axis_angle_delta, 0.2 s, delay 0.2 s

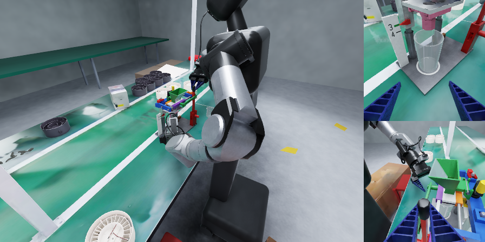R 218 -37 270, -13 94 -32, 99 13 -2, 19. L 220 195 89, 60 -71 -38, -76 -65 0, 83. Camera -163 769 644, 41 -72 -56, -87 -50 0

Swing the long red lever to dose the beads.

right position: 0.1 1.2 -0.1; rotation: -1.00 0.04 -0.07 3.1; gripper: 1.6
left position: 0.0 0.0 0.0; rotation: 0.15 0.78 0.61 0.1; gripper: 8.4
